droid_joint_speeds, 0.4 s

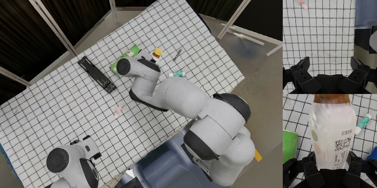R joints 31 17 -21 -126 -27 136 63, 541 -221 120, 3 -42 -91, -97 -22 7, 56. L joints 0 -40 -1 -154 -1 112 46, 321 247 292, -4 -1 -100, -100 1 4, 85. Camera 246 14 1299, 17 -11 -98, -56 -83 0

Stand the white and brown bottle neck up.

[0.19, 0.34, -0.13, 0.13, -0.72, -0.44, 0.76, 0.81, 0.00, 0.00, 0.00, 0.00, 0.00, 0.00, 0.00, 0.00]
